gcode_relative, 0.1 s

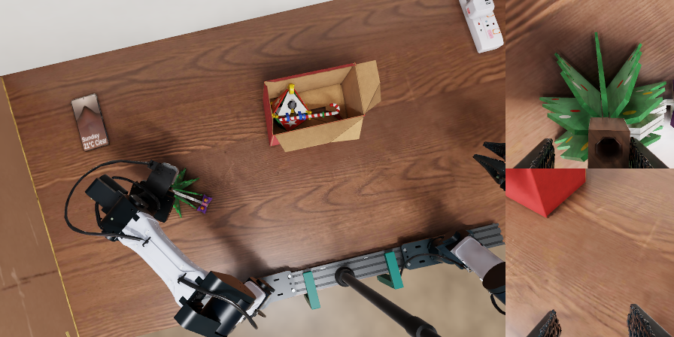R 226 -332 228, 68 45 -58, 56 -83 1, 37. L 315 430 129, 29 -19 -94, -59 -80 -2, 38. Camera 209 220 1043, 12 -3 -99, -23 -97 0

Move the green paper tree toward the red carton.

T1 G91 G1 X0.0 Y0.0 Z0.0 A0.0 B0.0 C0.0 S37.5
T2 G91 G1 X0.1 Y-0.1 Z-0.5 A0.0 B0.0 C0.0 S39.2
